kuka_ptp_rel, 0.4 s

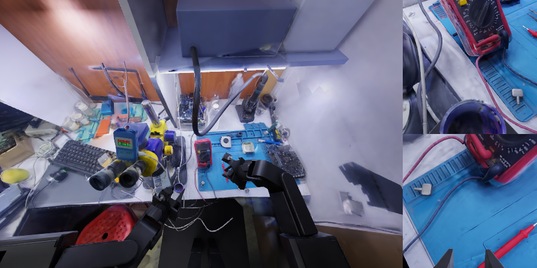R joints 11 8 6 -102 -19 56 65, 355 -76 99, 17 55 -82, 89 -44 -11, 21. L joints -5 -43 -83 113 28 53 5, 285 115 109, 78 -39 -49, -45 -89 -1, 36. Torso joints 0. Base. Camera 219 22 654, 51 2 -86, 3 -100 0

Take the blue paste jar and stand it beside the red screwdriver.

R: PTP_REL {A1 -1.36, A2 1.16, A3 -5.54, A4 -0.14, A5 -3.80, A6 12.44, A7 4.28}
R: GRIP(22.2)
L: GRIP(29.3)
